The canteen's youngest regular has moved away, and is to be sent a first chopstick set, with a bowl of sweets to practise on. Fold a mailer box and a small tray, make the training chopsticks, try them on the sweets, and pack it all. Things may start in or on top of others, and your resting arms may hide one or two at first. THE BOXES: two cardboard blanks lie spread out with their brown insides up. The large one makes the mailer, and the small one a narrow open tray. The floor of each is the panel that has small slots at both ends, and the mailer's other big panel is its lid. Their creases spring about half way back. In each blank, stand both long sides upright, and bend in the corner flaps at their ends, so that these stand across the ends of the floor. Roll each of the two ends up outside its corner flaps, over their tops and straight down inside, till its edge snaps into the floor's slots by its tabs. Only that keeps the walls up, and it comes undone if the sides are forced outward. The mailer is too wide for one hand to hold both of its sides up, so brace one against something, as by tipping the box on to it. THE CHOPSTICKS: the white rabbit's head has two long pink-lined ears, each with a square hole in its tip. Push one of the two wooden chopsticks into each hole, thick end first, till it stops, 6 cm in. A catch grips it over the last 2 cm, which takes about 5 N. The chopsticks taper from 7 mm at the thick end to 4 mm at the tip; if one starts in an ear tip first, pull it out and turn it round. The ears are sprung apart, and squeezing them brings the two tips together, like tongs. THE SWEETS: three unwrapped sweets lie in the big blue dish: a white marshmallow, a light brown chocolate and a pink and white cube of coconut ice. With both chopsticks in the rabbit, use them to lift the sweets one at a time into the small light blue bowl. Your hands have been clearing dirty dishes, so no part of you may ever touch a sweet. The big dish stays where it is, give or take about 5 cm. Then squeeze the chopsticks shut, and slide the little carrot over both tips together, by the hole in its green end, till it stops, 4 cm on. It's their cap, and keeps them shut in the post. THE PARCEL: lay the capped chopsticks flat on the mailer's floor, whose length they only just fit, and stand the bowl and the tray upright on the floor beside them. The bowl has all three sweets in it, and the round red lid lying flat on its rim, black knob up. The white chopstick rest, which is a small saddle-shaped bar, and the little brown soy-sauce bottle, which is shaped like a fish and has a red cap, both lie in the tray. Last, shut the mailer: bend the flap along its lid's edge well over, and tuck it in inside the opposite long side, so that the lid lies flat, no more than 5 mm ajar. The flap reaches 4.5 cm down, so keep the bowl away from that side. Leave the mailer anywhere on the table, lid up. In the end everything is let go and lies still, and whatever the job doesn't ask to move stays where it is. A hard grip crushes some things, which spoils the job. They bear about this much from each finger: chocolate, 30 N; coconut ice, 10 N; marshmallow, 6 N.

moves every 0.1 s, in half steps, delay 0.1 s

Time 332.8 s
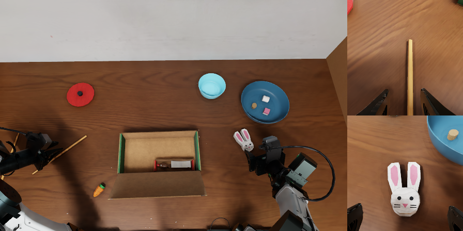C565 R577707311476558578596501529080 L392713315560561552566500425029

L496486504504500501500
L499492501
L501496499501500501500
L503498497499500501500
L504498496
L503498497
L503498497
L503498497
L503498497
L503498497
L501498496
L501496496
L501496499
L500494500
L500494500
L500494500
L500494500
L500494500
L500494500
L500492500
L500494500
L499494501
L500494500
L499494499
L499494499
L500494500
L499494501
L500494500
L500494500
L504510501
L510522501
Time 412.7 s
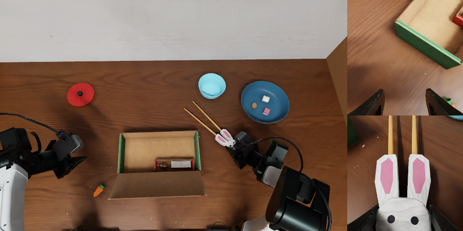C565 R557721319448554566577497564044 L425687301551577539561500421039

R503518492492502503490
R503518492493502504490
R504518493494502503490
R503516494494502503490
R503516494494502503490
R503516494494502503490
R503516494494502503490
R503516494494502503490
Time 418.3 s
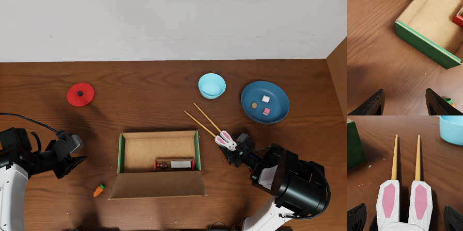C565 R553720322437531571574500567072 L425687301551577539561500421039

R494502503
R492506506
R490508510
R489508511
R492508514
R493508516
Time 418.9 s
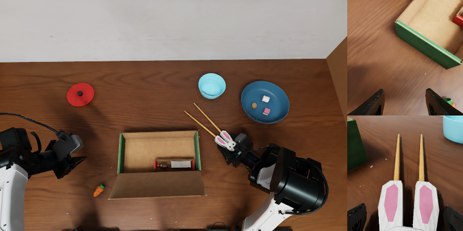C565 R552721322435531570574501568072 L425687301551577539561500421039

R497506514
R500506511
R503506511
R503506511
R503506511
R503506511
R504506510
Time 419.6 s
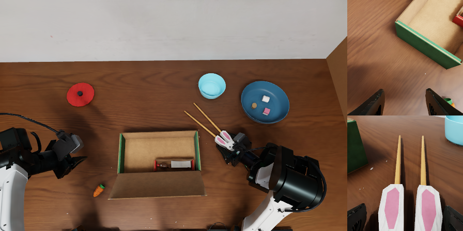C565 R551721323435530570573501568072 L425687301551577539561500421039

R504506510
R506506506
R504506504
R504506504
R504506504
R504506504497502497473
R504506504497502497473
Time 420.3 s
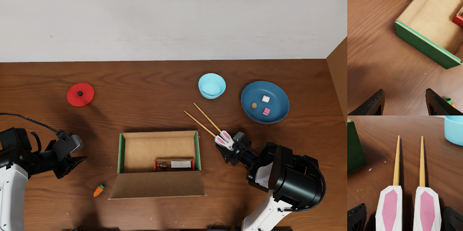C565 R550722324435530570574501568066 L425687301551577539561500421039

R503504503500502497486
R501504499
R501506499
R501506499
R501506499
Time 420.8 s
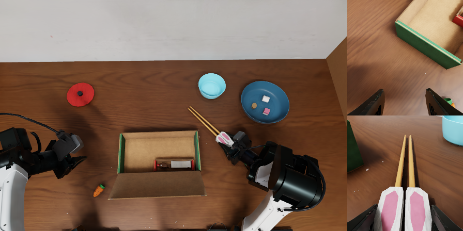C565 R551722325436531570574501567048 L425687301551577539561500421039

R500506497
R500506497
R500506497
R500506497
R500506497
R500506497
R500504497
R500494497504500501500
R499482496509500506500
R499472496510500507500
R497462492509498511500
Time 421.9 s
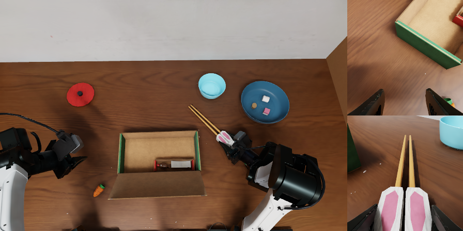C565 R551721325437528572575498566048 L425687301551577539561500421039

R497444492506498508500
R494428492503496508500
R496404496508494503500
R499392501514494500500
R500418500516494499500
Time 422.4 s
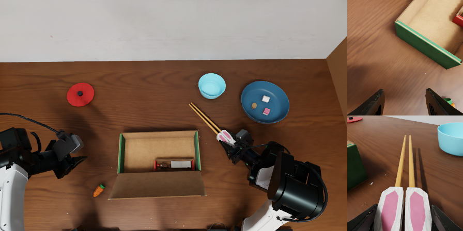C565 R551714324436528572576505565048 L425687301551577539561500421039

R501442501516494499500
R500462500511494500500
R500464500511496500500
R501462501513496499500
R501462501513496499500
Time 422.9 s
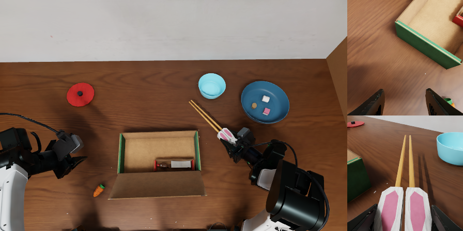C565 R550710324436527572575504566048 L425687301551577539561500421039

R501462501513496499500
R501462501513496499500
R501462501513496499500
R501462501513496499500
R501462501513496499500
R500470500511496500500
R501482499507496501500
R501492499
R501496499
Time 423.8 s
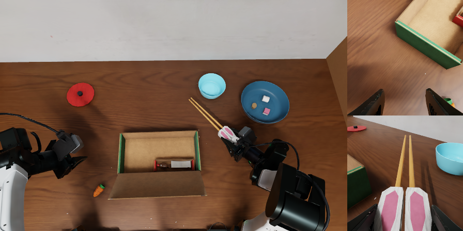C565 R550705325435524572574500567048 L425687301551577539561500421039

R503496500
R503496500
R503496500
R501496501
R503498500
R503498500
R503498500
R503498500
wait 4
R501498501500500500505
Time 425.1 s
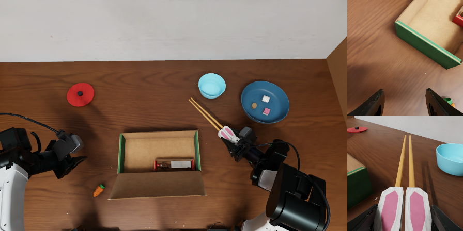C565 R550705324434523572574500567048 L425687301551577539561500421039

R500498503500500500505
hold
hold
hold
hold
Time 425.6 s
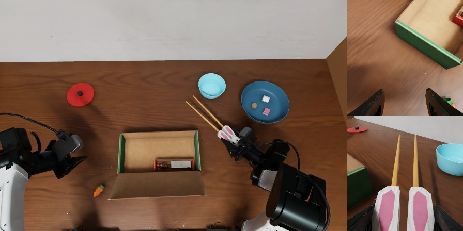C565 R550705324434523572574500567053 L425687301551577539561500421039

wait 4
R510466504489514497500
R518434507476528496500
R531406520475538489500
R538408530474542486500
R541428527469546486500
R543440525466548486500
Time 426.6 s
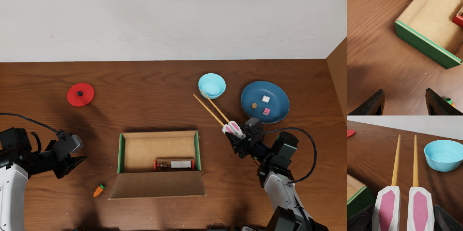C565 R553691324447539575584513553053 L425687301551577539561500421039

R545444525466550486500
R547444527466550486500
R550448524466552486500
R548450522466552486500
R550454521466552486500
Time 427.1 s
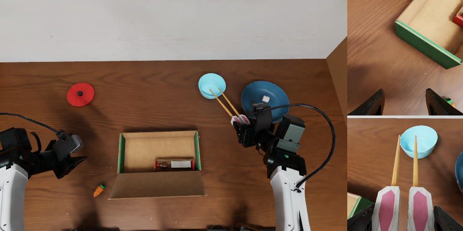C565 R558679326469562572595519524053 L425687301551577539561500421039

R551462522463552486500
R551478522462552487500
R551488522459552487500
R550490521460552486500
R550490524463552486500
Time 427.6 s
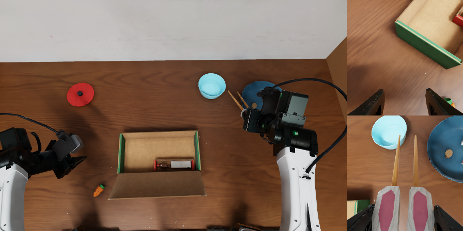C565 R564669328492581557598516492053 L425687301551577539561500421039

R550496521463552486500
R548504520463550486500
R542518520467544487500
R537530520473536487500
R526540514483524489500
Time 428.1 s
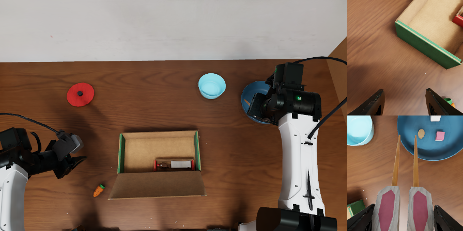C565 R570666330508593535592506462053 L425687301551577539561500421039

R517548511490514490500
R513540507494508492500
R508540500490504493500
R507532496490502493500
R507528499491502494500
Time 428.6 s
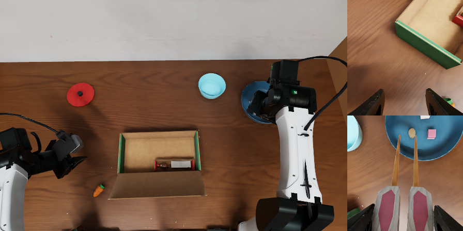C565 R572669332513594532589503455053 L425687301551577539561500421039

R507528499491502494500
R504528499491502494500
R507528499491500494500
R507528499490500493500
R506528497490500493500
R507528499491500494500
R506528500491500494500
R504528499491500494500
R504528499491500494500
R504528499491500494500
R504528499491500494500
R504528499491500494500
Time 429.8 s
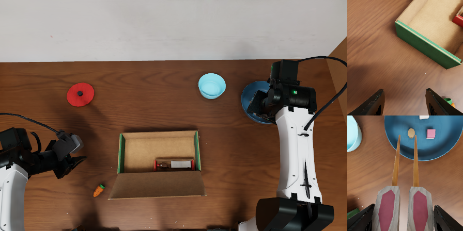C565 R572669331513594532589503454053 L425687301551577539561500421039

R506524500491500494500
R506520500493500496500
R504516501
R503512500
R501512501
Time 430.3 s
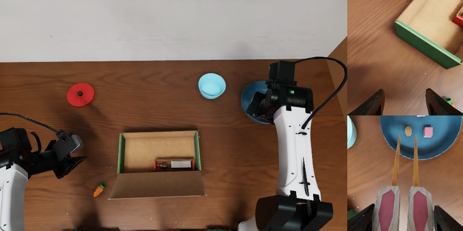C565 R572671331515594530589500454053 L425687301551577539561500421039

R501512501
R501512501
R501512501
R501510501
R500506500
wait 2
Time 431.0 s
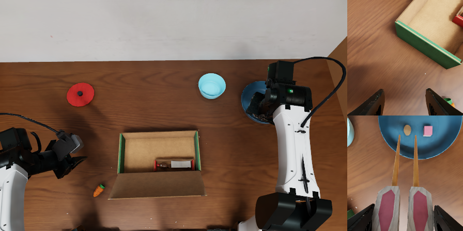C565 R572672331515595528589499454053 L425687301551577539561500421039

hold
R508510500500494500500
R516518501501488501500
R513514499501488501500
R510510496501490501500
R508508497503492503500
R507506496504494504500
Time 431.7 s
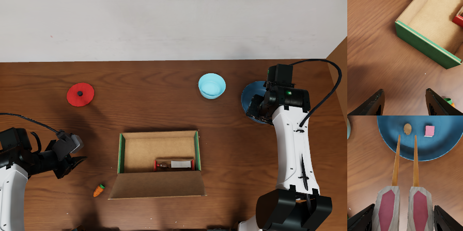C565 R574677332515595528591498458053 L425687301551577539561500421039

R507504496504496504500
R503502497506496503500
R501500499506496503500
R501498496506498503500
R501490496506498503500
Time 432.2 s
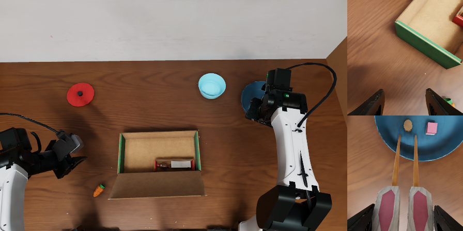C565 R574682332514595527592498460053 L425687301551577539561500421039

R501484496506498503500
R501480496507498501500
R501480496507498501500
R501480496506500503500
R501478496506500503500
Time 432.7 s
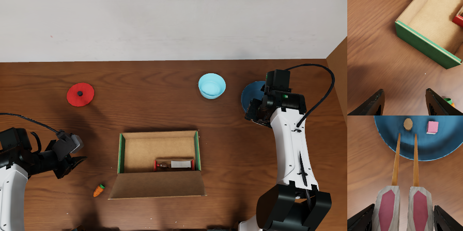C565 R574683332514595527592498460053 L425687301551577539561500421039

R503478497508500503500
R503478497507500501500
R501478496507500501500
R501478496506498503500
R501478496506498503500
R501478496507500501500
R501478496507500501500
R501478496506500503500
R501478496506500503500
R501478496507498501500
R501478496507500501500
R501478496506500503500
R501478496506500503500
R501478496507498501500
R501478496507498501500
R501478496506500503500
R501478496506500503500
R501478496507500501500
R501478496507500501500
R503468494510498504500
R504456493514498506500
R504458493513498504500
R501460493513498504500
R500466494510498504500
R500470494508498503500
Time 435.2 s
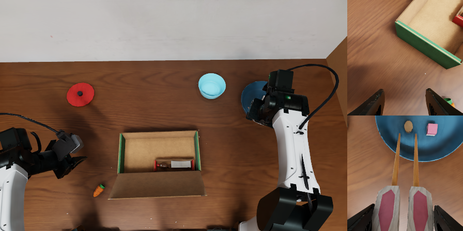C565 R575681332513595529592500460053 L425687301551577539561500421039

R501476496507500501500
R500482497506500500500
R500488497503500500500
R501492499
R503490497
R503490497
R503490497
R503490497
R503490497
R504490499
R504490499
R503490497
R501490499
R501490499
R504488499
R504488499
R501488499
R501488499
R501488499
R501488499
R503488500
R501488499
R501490499
R501490499
R500490500
R500490500
R500490500
R500490500
R501490499
R500472497507500499500
R500456494511498497500
R500458497511498497500
R500468497508498497500
R500482500
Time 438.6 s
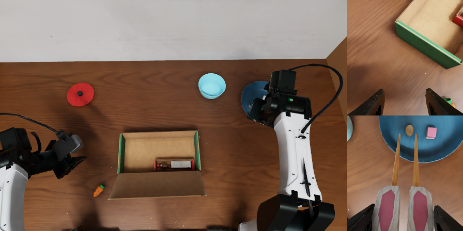C565 R574678331513594533592501461053 L425687301551577539561500421039

R500488500
R501496501500500500500
R501502501
R501508501497500500500
R501514501
R501518504493500501500
R501522504493500501500
R501520504493500501500
R501518504
R501516504
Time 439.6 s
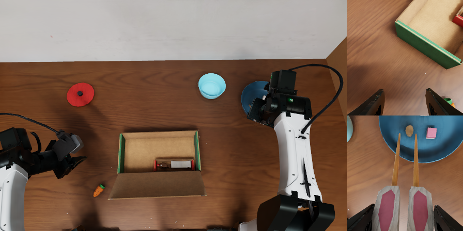C565 R574678331513594533592501461053 L425687301551577539561500421039

R501516504
R501514504
R500514503
R501514504
R503514503
R503514503
R501514504
R501514504
R501514504
R501514504
R501514504
R501510504
hold
R500494503
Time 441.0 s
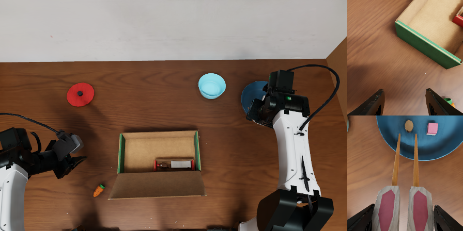C565 R574681331513595529592500461053 L425687301551577539561500421039

R500492503
R501492504
R501494504
R501492504
R501492504
R501492504
R501492504
R501492504
R503486508506500500500
R503478511508498497500
R503480511507498499500
R503484508507500499500
R501488507
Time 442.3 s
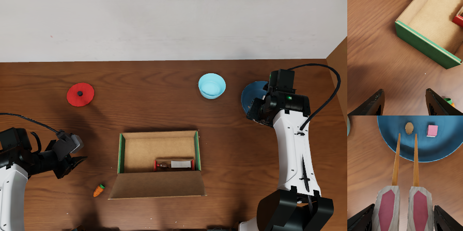C565 R574680332513594530592500461053 L425687301551577539561500421039

R501490504
R501496501503500500500
R501500499500500500500
R500504497
R500504497
R500504497
R500504497
R500504497
R500504497
R500504497
R500504497
R500504494
R500502494
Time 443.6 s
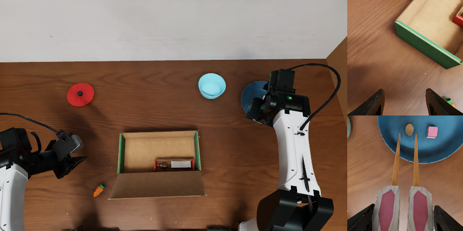C565 R574680332513594531592500461053 L425687301551577539561500421039

hold
hold
hold
hold
R499496499
R500494500
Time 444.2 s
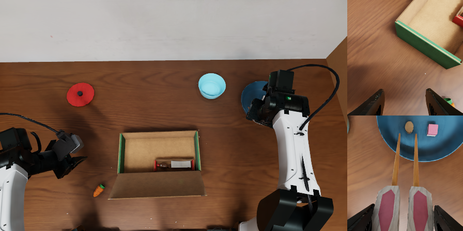C565 R574681332513595530592500461053 L425687301551577539561500421039

R500494500
R500494500
R500494500
R500494500
R500494500
R500494500
R500494500
R500496500
R500496500
R500496500
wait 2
R504500501496500501500
R509500506493500501500
R510500507
R509502514
R504512510
R503512511
R503512511
R503512511
R504512510
R504512510
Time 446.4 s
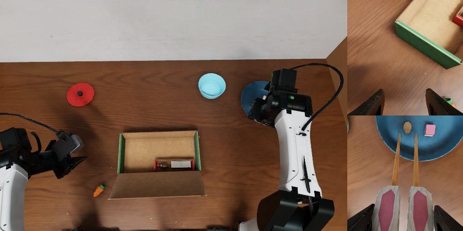C565 R575679331513595529592500460053 L425687301551577539561500421039

R501510507
R501506507
R501506507
R501506507
R501506507
R501506507
R501508507
R500508506
R501508504
R501508504
R501508504
R501508504
R500508506
R501506504
R501504504
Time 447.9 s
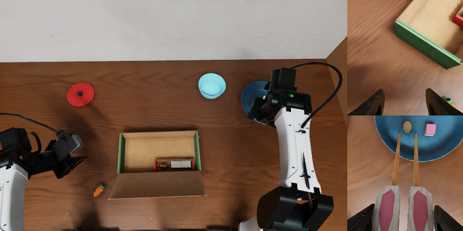C565 R575680332513595528592500461053 L425687301551577539561500421039

hold
hold
R500500506
R501500507
R500502503
hold
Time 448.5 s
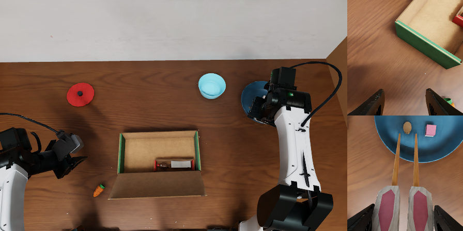C565 R576680332513595528592499461053 L425687301551577539561500421039

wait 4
R501504504
R506504511
R506506517
R506504520
R503502514
R504500516
